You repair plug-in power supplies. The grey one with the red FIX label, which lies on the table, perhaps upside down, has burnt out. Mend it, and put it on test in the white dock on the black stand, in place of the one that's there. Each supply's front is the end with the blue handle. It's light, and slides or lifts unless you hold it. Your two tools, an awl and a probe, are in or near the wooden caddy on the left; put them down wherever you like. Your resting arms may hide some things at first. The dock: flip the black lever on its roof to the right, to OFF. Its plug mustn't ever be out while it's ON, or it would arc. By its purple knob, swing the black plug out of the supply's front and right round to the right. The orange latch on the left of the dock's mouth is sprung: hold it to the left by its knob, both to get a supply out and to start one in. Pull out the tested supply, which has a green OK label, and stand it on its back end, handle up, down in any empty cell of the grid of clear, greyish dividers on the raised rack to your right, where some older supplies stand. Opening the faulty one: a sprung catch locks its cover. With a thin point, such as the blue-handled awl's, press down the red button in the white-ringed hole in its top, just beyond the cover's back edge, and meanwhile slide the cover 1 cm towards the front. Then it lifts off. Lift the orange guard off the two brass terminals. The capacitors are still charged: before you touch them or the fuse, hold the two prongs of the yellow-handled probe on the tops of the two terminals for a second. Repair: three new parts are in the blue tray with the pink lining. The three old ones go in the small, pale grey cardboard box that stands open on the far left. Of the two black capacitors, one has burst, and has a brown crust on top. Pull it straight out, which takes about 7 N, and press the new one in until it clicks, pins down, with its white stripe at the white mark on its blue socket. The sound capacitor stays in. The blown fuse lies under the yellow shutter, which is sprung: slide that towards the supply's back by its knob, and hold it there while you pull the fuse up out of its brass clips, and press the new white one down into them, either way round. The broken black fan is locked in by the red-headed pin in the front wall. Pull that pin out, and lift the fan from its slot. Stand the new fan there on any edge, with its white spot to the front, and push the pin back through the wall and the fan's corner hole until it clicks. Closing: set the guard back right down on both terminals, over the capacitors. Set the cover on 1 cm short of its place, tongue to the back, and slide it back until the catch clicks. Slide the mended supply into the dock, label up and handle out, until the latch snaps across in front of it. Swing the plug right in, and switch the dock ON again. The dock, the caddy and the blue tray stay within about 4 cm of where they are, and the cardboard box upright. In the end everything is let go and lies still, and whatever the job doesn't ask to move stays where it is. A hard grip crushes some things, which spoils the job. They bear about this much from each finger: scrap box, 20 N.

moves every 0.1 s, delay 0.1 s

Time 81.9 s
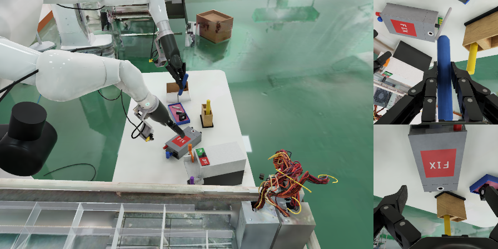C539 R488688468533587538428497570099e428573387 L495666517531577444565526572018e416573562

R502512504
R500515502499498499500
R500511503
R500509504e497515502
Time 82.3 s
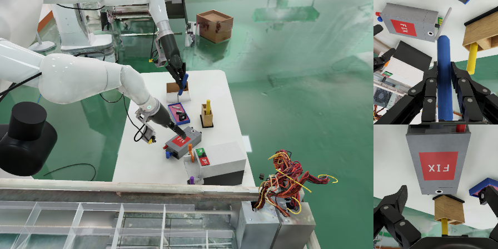C539 R489692470533586539426498568099e428576389 L495666517531577444565526572018e416573562

R501508502500498499500e496516500
R500508501
R501508500
R501506502
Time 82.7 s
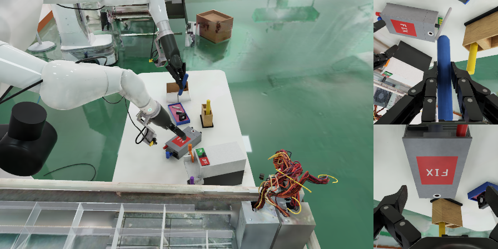C539 R490695470533586539425499566099e427580389 L495666517531577444565526572018e416573562

R500503503
R500501502
hold
hold
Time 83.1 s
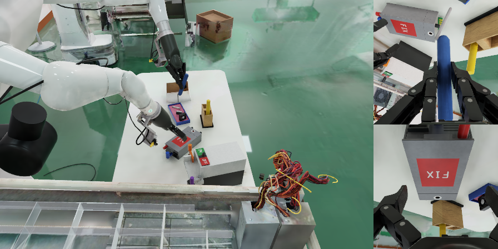C539 R490696471534586539425499566099e427581390 L495666517531577444565526572018e416573562

hold
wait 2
R504509497500499499500
R507516495
R506518494501501500500
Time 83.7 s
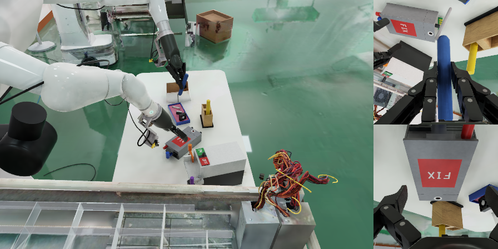C539 R491698470534585539424500565099e426583390 L495666517531577444565526572018e416573562

R505510498
R502509499
R501509501
R499509502e495512501
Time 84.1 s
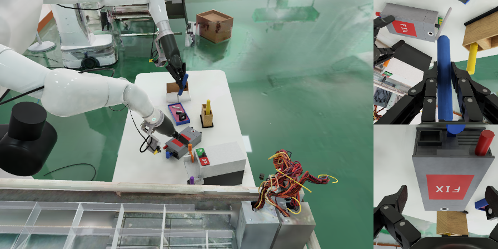C539 R493703469534585540425500566099e425587391 L495666517531577444565526572018e416573562

R500507501e495511501
R499508499
R499507499
R500507501
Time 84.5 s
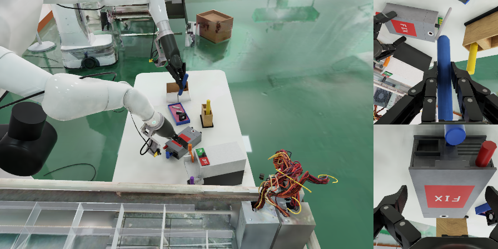C539 R493706469534585540425500566099e424591392 L495666517531577444565526572018e416573562

R501504501
R500501501500500500474
R500499501500500499474
R500499500500500499481
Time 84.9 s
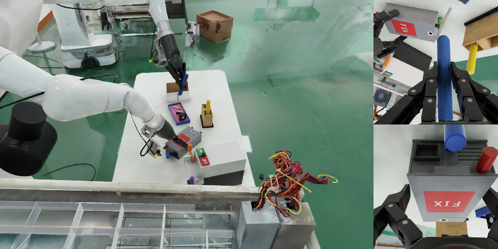C539 R493708469534585540425499566086e423592393 L495666517531577444565526572018e416573562

R500500498500499500494
R501501498500500500494
R500500498500501500494
R499500499500499500504
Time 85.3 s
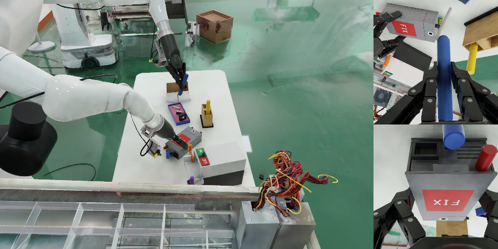C539 R493708469535585540425500566080e423592393 L495666517531577444565526572018e416573562

hold
hold
hold
hold
